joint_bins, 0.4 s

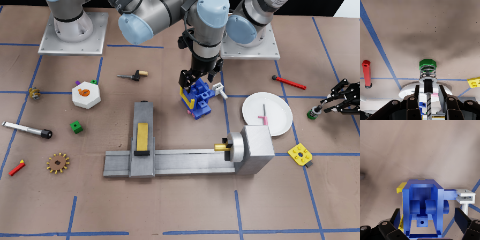R joints 133 -69 100 -122 -91 193, 348 127 104, 0 0 -100, -50 87 0, 87. L joints -31 -113 -107 -90 67 -25, 397 580 67, 3 -70 -71, 100 3 0, 32. Camera 869 17 792, -49 6 -87, 2 100 5

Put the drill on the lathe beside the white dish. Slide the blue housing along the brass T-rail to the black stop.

128 130 130 124 128 128 254 128 128 127 129 128 128 91
